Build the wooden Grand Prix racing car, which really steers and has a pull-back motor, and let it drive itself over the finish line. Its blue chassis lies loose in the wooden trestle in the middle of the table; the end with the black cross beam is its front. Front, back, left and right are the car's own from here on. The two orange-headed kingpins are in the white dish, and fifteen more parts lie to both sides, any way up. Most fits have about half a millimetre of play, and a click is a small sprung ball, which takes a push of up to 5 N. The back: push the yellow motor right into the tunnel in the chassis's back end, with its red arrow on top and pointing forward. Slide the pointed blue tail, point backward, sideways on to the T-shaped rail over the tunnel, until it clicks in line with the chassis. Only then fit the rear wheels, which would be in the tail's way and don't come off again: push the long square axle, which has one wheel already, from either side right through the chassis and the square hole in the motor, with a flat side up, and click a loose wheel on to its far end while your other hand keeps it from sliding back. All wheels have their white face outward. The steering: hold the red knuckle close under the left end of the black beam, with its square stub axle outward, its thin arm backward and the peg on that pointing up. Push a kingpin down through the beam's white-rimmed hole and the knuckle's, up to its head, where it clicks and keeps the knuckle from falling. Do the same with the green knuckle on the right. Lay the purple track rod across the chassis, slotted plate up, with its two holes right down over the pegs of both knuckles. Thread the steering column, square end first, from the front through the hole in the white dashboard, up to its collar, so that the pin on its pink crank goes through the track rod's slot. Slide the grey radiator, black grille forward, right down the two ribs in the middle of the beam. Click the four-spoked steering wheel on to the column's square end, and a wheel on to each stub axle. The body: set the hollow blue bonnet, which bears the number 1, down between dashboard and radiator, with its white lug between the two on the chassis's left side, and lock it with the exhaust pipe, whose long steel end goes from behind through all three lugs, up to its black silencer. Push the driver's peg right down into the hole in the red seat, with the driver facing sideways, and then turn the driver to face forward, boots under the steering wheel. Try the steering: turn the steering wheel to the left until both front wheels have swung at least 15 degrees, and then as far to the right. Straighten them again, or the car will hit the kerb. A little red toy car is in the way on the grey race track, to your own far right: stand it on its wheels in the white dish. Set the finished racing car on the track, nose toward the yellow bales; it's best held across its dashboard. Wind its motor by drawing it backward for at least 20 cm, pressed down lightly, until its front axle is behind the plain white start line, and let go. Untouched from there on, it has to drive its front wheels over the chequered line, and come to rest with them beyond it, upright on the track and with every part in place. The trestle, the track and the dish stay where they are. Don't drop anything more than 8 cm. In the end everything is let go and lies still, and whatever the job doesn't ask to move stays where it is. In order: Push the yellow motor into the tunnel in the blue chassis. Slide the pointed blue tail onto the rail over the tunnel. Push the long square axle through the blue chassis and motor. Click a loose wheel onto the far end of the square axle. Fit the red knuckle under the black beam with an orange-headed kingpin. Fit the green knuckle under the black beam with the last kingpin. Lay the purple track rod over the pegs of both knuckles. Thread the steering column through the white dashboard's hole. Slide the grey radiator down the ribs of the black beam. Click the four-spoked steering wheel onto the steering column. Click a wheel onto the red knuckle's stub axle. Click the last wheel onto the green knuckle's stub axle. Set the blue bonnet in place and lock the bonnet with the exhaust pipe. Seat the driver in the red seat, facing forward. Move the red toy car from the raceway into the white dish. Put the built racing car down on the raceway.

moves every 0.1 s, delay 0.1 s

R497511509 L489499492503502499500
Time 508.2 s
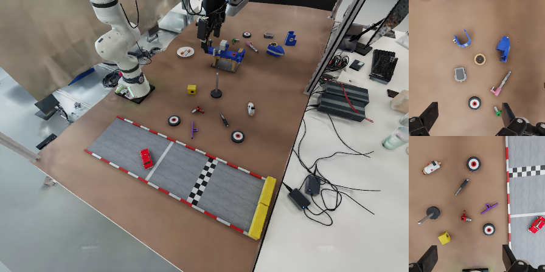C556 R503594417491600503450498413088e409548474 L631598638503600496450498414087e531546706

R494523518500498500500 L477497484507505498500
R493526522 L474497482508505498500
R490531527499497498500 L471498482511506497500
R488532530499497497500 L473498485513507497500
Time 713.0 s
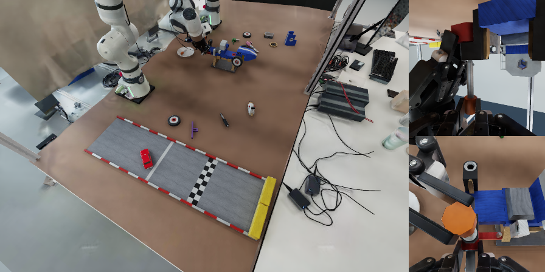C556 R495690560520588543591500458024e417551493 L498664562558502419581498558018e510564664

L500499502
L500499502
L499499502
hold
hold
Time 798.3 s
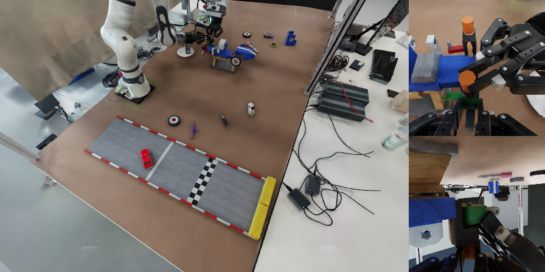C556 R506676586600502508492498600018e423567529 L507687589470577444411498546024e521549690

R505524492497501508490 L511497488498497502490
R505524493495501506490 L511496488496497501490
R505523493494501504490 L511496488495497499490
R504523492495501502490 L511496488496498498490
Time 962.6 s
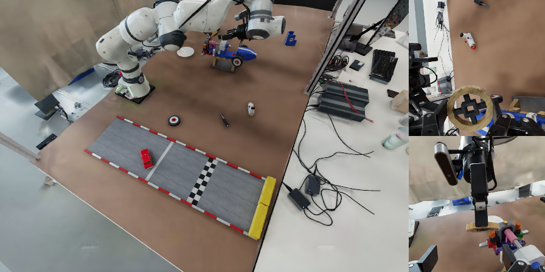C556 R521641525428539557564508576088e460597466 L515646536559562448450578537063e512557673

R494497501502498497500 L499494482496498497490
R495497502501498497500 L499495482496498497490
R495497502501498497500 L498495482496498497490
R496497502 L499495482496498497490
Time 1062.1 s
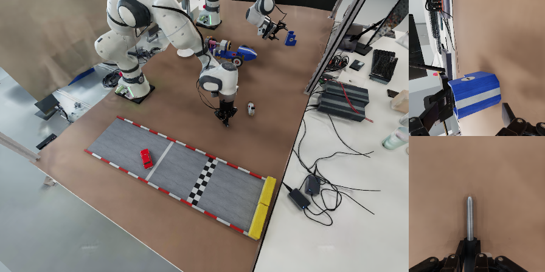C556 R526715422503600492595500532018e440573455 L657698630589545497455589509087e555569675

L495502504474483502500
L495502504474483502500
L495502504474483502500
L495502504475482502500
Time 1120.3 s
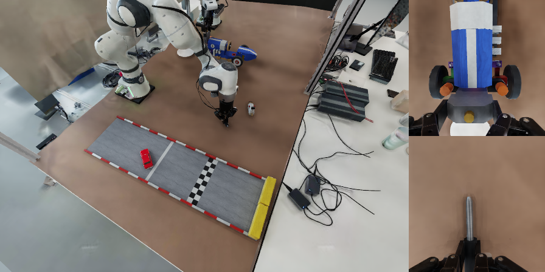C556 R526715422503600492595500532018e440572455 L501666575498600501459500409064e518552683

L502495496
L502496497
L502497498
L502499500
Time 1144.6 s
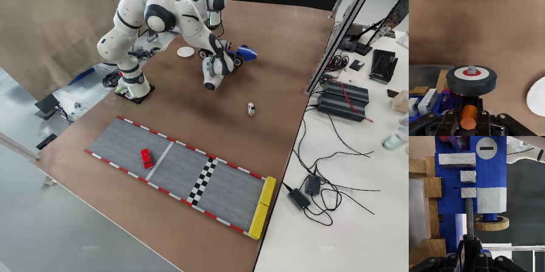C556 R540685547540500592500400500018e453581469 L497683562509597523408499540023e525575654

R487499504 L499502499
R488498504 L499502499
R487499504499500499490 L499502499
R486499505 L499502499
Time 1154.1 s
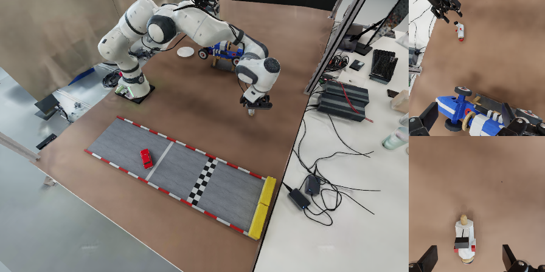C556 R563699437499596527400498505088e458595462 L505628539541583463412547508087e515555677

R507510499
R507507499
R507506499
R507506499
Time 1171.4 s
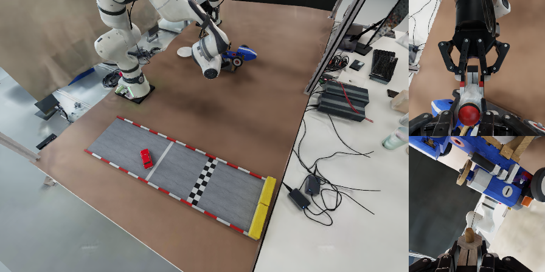C556 R516650532512506599412546508032e427557469 L511639534543583464412548505032e517559670

R499500501500500500516 L498499500
R499500501500500500516 L498499500
R500500500500500500509
L505504504
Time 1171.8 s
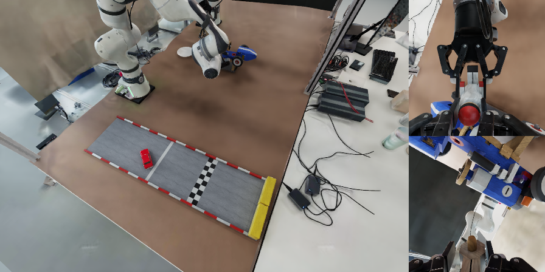C556 R515650532512506599412546507049e427557469 L509638533542583463412547505032e516559670

L508505504
L508504504
L507503504
L505501504
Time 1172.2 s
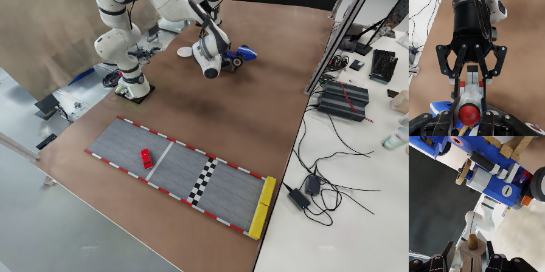C556 R515650532512506599412546507048e427557469 L510639533542583464412547505032e517559670

L503500504
L501500504
L501500504
L501499503
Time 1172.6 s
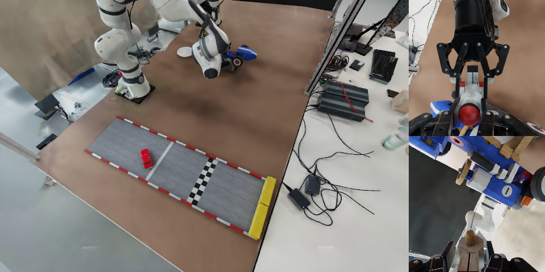C556 R515650532512506599412546507048e427557469 L510640533542583464412547505032e517559670

L501498503
L501497503
L501497502
L501498502
L501498502
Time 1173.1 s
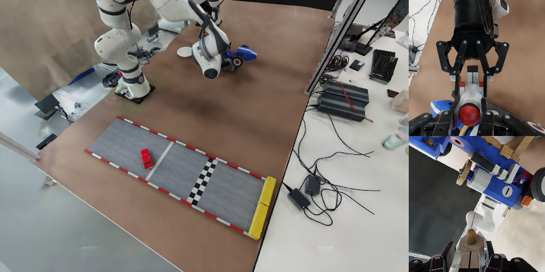C556 R516650532512506599412546508048e427557469 L510639534543583464412547505032e517559670

hold
hold
hold
hold
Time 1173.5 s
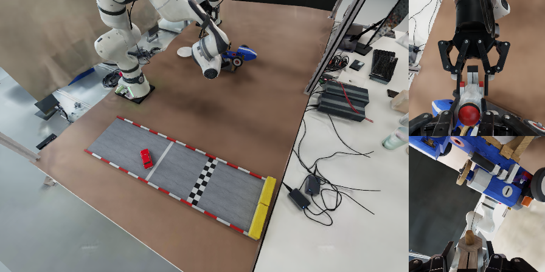C556 R516650531512506599412546508048e426557468 L511639534543583464412548505032e517559670

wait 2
R497499486
R496498471
R495497468
R491496460497498501540
R487495457495496502540
R487494463494496503538
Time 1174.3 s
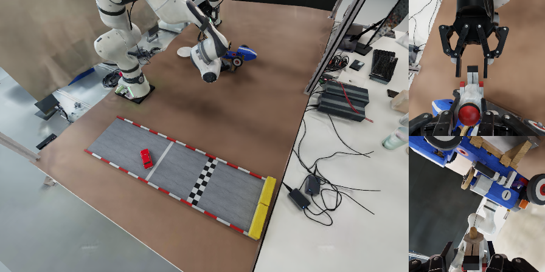C556 R516651520514509599412547508059e425557467 L511639534543583464412548505032e517559671

R485494468489495505529 L509493505505501502490
R482495473483494507520 L518486510510502503490
R479497478479493508512 L530486517516503506490
R479498479476494507500 L536489521519504508490
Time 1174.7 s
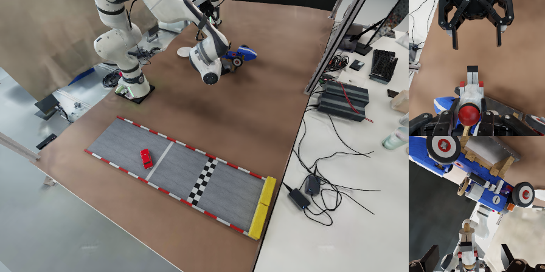C556 R513651511509521597410543499088e422555467 L516637537542586470412547510032e518558671

R482499485479496505500 L527494516515504508490
R482502486479498505500 L526502516515505509490
R480506486479498505500 L525508517515506511490
R479508488481499505500 L521509516514506511490
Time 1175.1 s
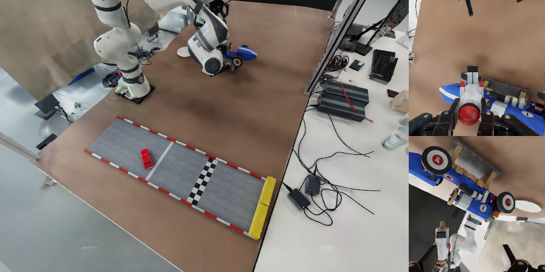C556 R510651506505540592408538488088e416551472 L527637543535592482410538520032e522557673

R476508489481499504500 L524513515513506512490
R475509488480500504500 L525516515512506513490
R475509489480500503500 L523519514511506514490
R474508489480501502500 L523526513509507516490
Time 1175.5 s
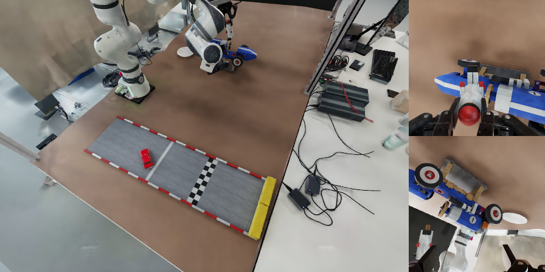C556 R507653502503554584408533481088e411549476 L537640549525596491408527528032e526558674

R473508489479502502500 L521533511508507517490
R472509489479502502500 L519537511507507517490
R471509489478502501500 L514543506504507516490
R470510490478502500500 L509547501501507516490
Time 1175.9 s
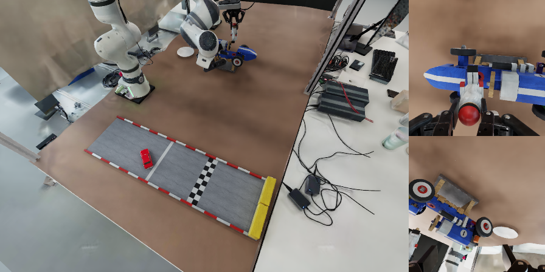C556 R503656498504568573407529477088e403546482 L546649555512599499407511535032e532559673

R471509491480502500500 L503544497499507514490
R469511490477503499500 L499540494498505511490
R467512489476504498500 L496535492498503508490
R471510491480504498500 L493524491498502506490
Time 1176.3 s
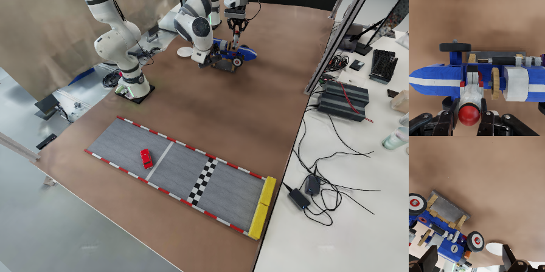C556 R498658495507581559407526475088e395545490 L550661556503600500408503539032e537562672

R470509492481504498500 L491514491498501505490
R472509491482504497500 L492506492498501504490
R473510490482503497500 L493502492498501503490
R476508492486502498500 L494501492498501503490
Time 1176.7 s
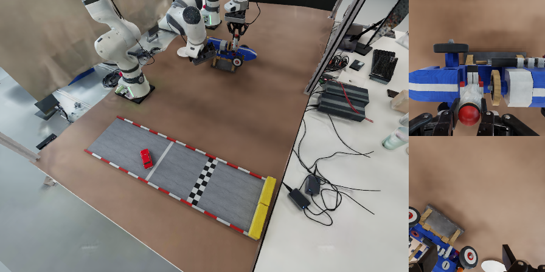C556 R494660493511588545407525474088e386545497 L549665556501600500408501540032e538563671

R478507493488502499500 L494501492498500503490
R480506493490502499500 L495502493498500503490
R481507493491502499500 L497502495
R481508494491501499500 L499502496
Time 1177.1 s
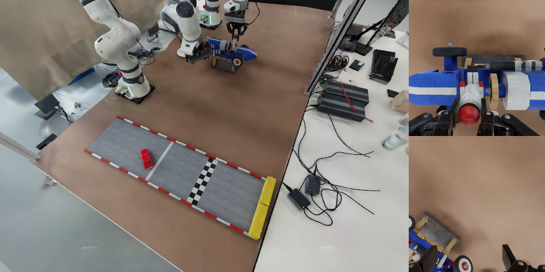C556 R490661492514591538407525474088e380546501 L547665554500600498408500540032e538563671

R481508494491501499500 L500501498
R483507495492501499500
R486505496494501500500
R488503497495500500500
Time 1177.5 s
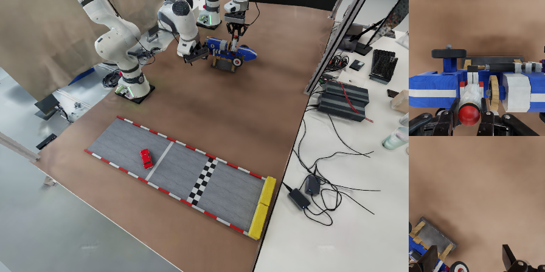C556 R488663491516593533407525474088e376547504 L547665554499600498408500540032e539563671

R490503497496500500500
R491503497496500500500
R491503498497500501500
R492503499
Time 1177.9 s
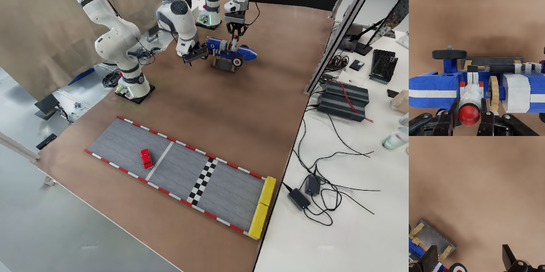C556 R487663491516593532407525474088e375547505 L547665554499600497408500540032e539563671

R495501499
R497500499
hold
hold
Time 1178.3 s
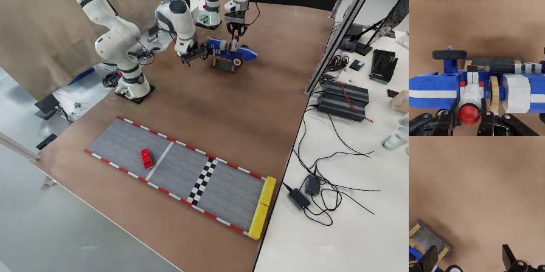C556 R485663490516594530407524473088e373548506 L547665554499600497408500540032e539564670

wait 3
L500503501
L500506501
L500509501
L501511500
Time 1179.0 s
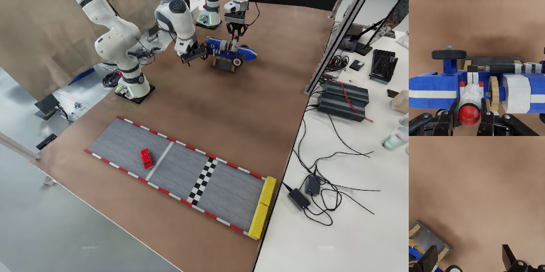C556 R485663490516594530407524473088e373548506 L547666554498600498408499540032e539564670

L501509500
L502509499500500499490
L502509499
L503507498
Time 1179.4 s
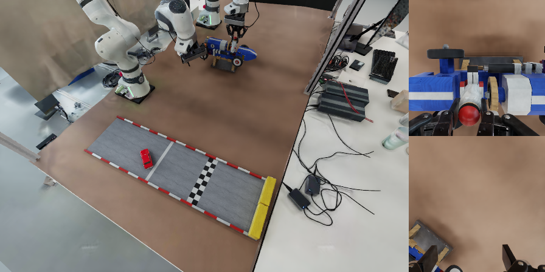C556 R485663490516594530407524473088e373548506 L547668554497600499408498540032e540565669

L504506497
L505505496
L507505496
L508505495
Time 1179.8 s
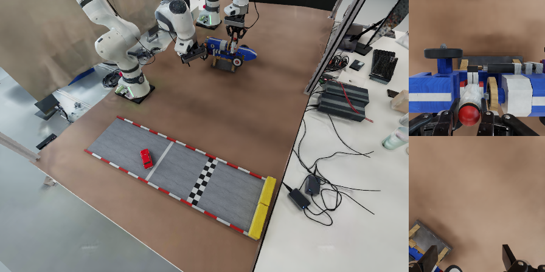C556 R485664490515594530407524473088e373548506 L547669555496600500408497540032e540565669

L507504496
L507504496
L506504496
L506504496
L506504496
L506504497
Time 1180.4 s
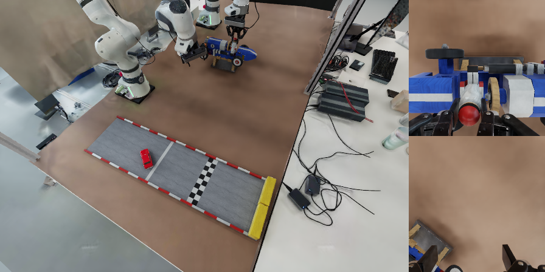C556 R485663490515594530407524473088e373548506 L547669554497600499408497540032e540565669

L505504498
L503504499
L502504500
hold
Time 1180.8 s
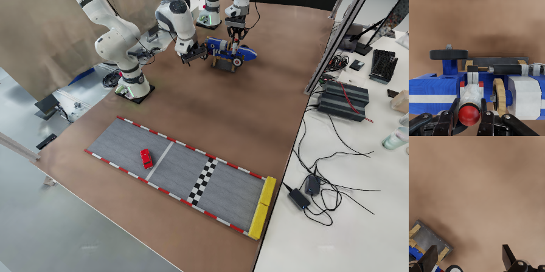C556 R485663490515594530407524474088e374548505 L549671553498600498409499541032e540566668

L499498501
L499497501
L499497501
L499498501500498500490
L499498501
L499501502
L499504502500498501490
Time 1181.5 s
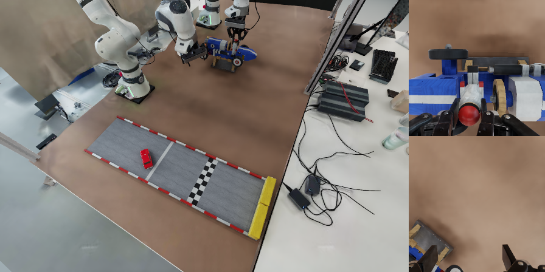C556 R485663490515594530407524474088e374548505 L549671553498600498408499540032e541566668

L499507502501499500490
L499509502502499499490
L499512502
L499513502500500499490
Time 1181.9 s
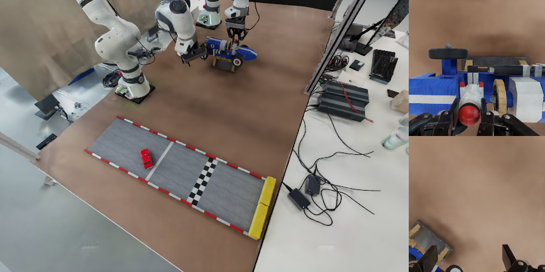C556 R485663490515594530407524474088e374548505 L548672553499600499408500539032e540566668

L499513503
L499513505500500502490
L499511505
L499511505
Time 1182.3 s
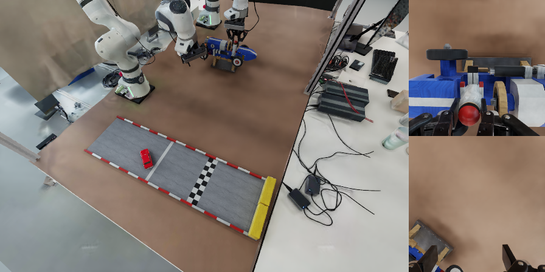C556 R485663490515594530407524474088e374548505 L548674553500600498408500539032e540567667

L499510505
L499510505
L499511505
L499511505
L499510505
L499510505
L499510505
L500507503500499501490
L500503502499499501490
L500503502499506501490
L500503502499513501490
L500503502499520501490
L500503502499523501490
L500503502499525501490
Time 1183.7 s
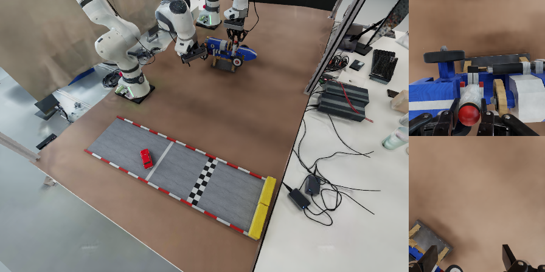C556 R485663490515594531407524474088e374548505 L548674553500600498414501551032e541567667

L500503501499525502490
L500503501500526502490
L501503501500526502490
L500503501500526502490
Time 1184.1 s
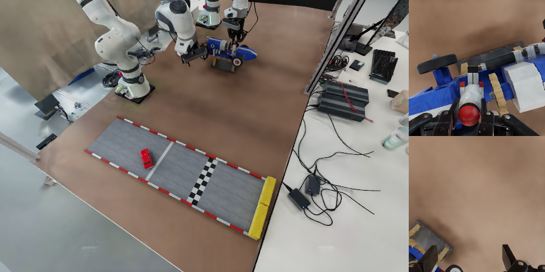C556 R485663490515594531407524474088e374548505 L548674553499600498429501570032e542567668

L501503501500526502490
L501503501500526502490
L500503501500526502490
L500503501501526501490
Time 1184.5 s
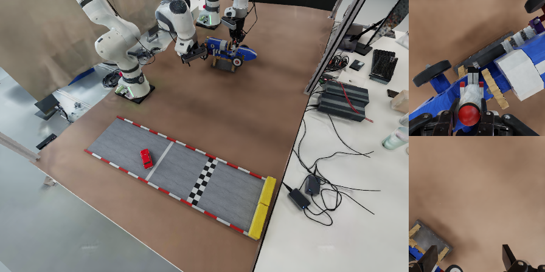C556 R485663490515594531407524473088e374548505 L548674553499600498448501585032e543567668

L500503501501526501490
L500503501501526501490
L501503501501526502490
L501503501501526502490
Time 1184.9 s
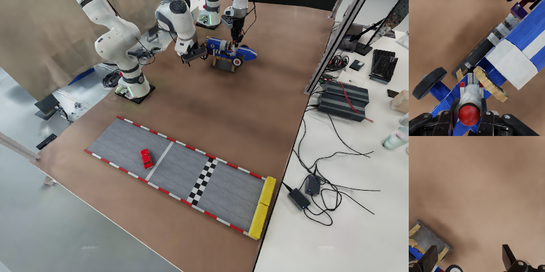C556 R485663490515594531407524473088e374548505 L548674553499600498470502595032e544568669

L501503501502526502490
L501503501502526502490
L501503501502526502490
L501503501502525502490
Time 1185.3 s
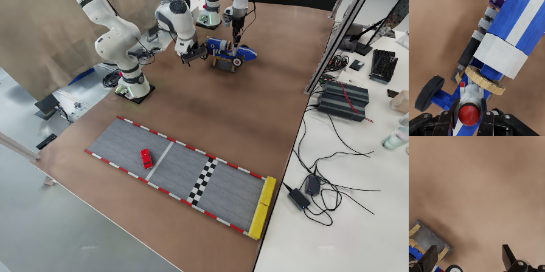C556 R485663490515594531407524473088e374548505 L548674553499600498494502600032e546568669

L501503501502525502490
L501503500502526502490
L501503500503526502490
L501503500503526503490
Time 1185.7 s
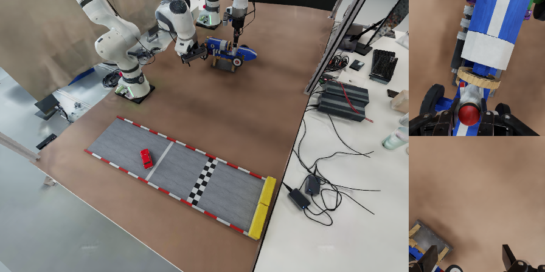C556 R485663490515594531407524473088e374548505 L548674553499600498518502598032e547569669

L501503501503526503490
L501503501503519503490
L501503501502512503490
L501503501502507502490
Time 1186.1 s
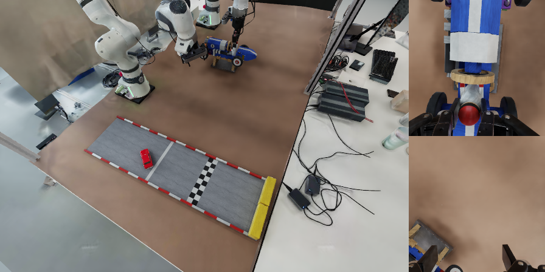C556 R485663490515594531407524473088e374548505 L548674553499600499536502593032e549570669

L500503501502504502490
L500503501502503502490
L500503501502503502490
L500503501502502502490
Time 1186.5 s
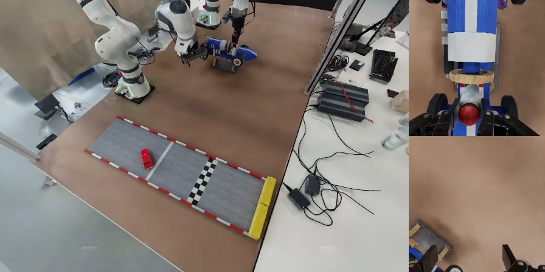C556 R485663490515594531407524473088e374548505 L549674553498600499538501592032e549570669

L500503501
L500503501
L500503501
L500503502
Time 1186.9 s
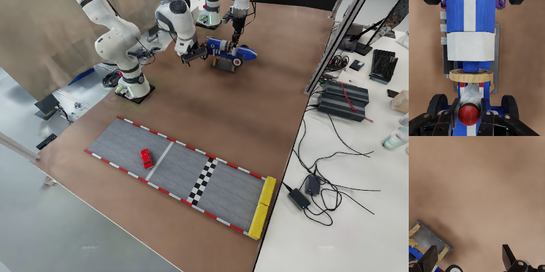C556 R485663490515594531407524473088e374548505 L549674553497600500539501592032e550571668

L500503502
L500503502
L499501501
L498498501500499499490
L498498501
L498498501
R493502487 L498498501500499499514
R487504474499500500500 L498498501500499499511
R484505470 L498498501500499499511
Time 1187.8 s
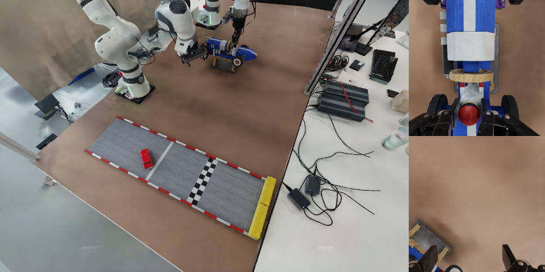C556 R485663488515594530407524473088e374548505 L549674553497600500539501592038e550571668

R480507465498501501500 L499498501500499499506
R477508463 L499499502
R474508460497501502500 L500499502
R479507470 L501499502
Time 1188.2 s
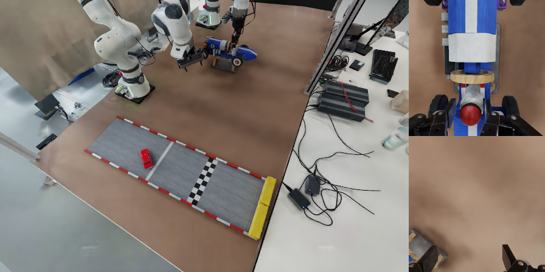C556 R480665476515595529406522474088e374548505 L548674553497600500539501592043e550571668

R479507469497500501500 L501490502
R478508468497500501500 L502481502
R475509462496501501500 L502473503
R480508470497501501500 L502474503
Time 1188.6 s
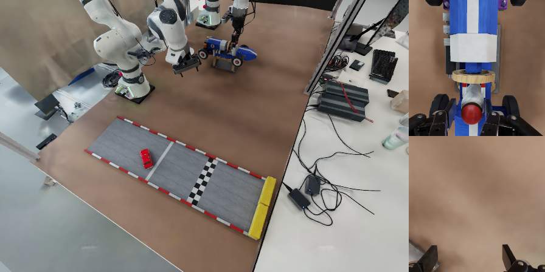C556 R474666466514596526406520474088e375548505 L548671552498600499539501592043e549570669

R479508469497501501500 L499471507499499501540
R479508468497500502500 L496471509497500503540
R477509462497500502500 L494469513495500504540
R482509471 L495476514496500504532
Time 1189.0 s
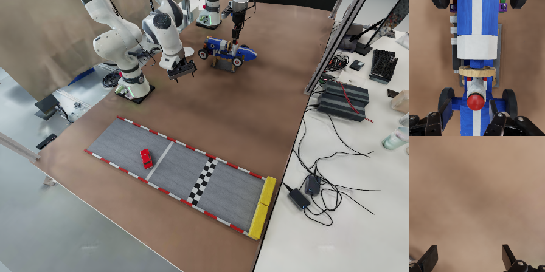C556 R469667455512597523405518474088e376547505 L548663552498600496538504592065e548567672

R482510470498500501500 L492487518494501504523
R482512468498500502500 L487498520491502505514
R480513462497500502500 L483506522488502506500
R485512469 L488506522490502505500
